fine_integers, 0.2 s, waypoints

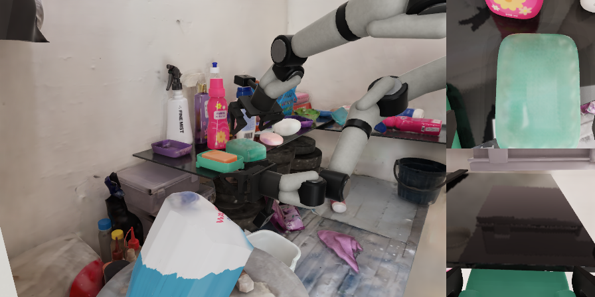R 478 266 283, 100 -3 0, 3 100 0, 71. L 508 162 368, 53 -19 -82, -35 -94 -1, 88. Camera 62 841 574, 58 -75 -31, -79 -61 0
47754,26590,28272,227,15694,-181,7109,50754,16166,36799,28697,-5187,8938,8833

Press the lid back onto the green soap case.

47730,26638,28286,242,15720,-186,6449,51281,14675,34299,28595,-5194,8834,8996
